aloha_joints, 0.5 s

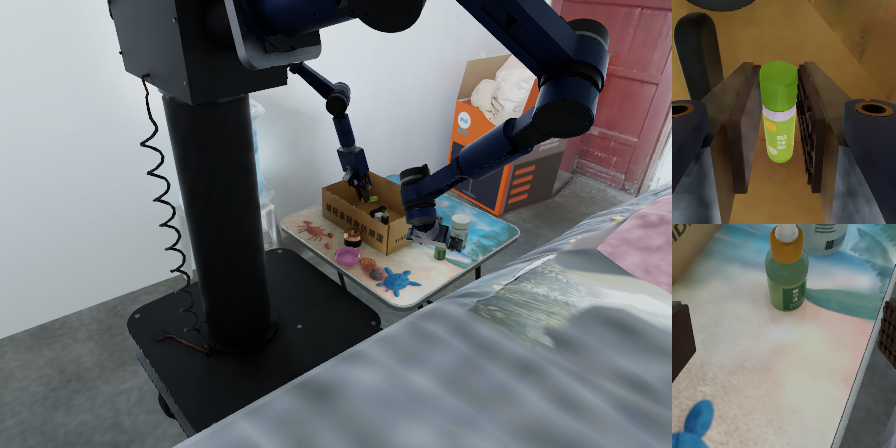R joints -55 64 -83 -30 40 113, 428 -222 98, 66 34 -67, 45 -89 -1, 73. L joints 31 93 -29 102 -36 -50, 506 139 62, 26 -12 -96, -2 99 -12, 15. Camera -423 -823 786, 55 65 -53, 76 -65 0
[0.543, 1.621, -0.502, 1.780, -0.630, -0.879, 0.19, -0.958, 1.117, -1.445, -0.523, 0.696, 1.967, 0.97]

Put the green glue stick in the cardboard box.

[0.579, 1.720, -0.329, 1.697, -0.587, -0.759, 0.42, -0.956, 1.121, -1.444, -0.523, 0.696, 1.967, 1.00]
